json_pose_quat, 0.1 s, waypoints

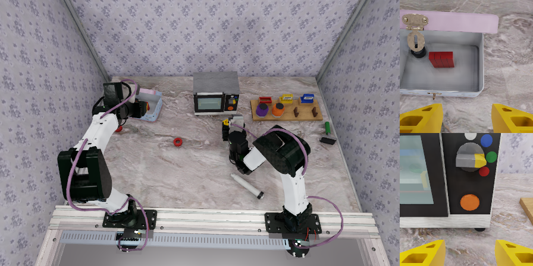R 408 -94 75, 99 4 -14, 5 -100 0, 39. L 418 306 170, 71 -15 -69, -17 -98 5, 38. Camera -167 13 906, 53 4 -85, 3 -100 -2
{"right": {"position": [0.408, -0.094, 0.075], "rotation": [0.015, -0.756, -0.016, -0.655], "gripper": 0.039}, "left": {"position": [0.418, 0.306, 0.170], "rotation": [0.055, 0.917, -0.070, 0.389], "gripper": 0.038}}

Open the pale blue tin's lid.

{"right": {"rotation": [0.016, -0.756, -0.017, -0.655], "gripper": 0.040}, "left": {"position": [0.427, 0.297, 0.194], "rotation": [0.051, 0.858, -0.073, 0.506], "gripper": 0.037}}
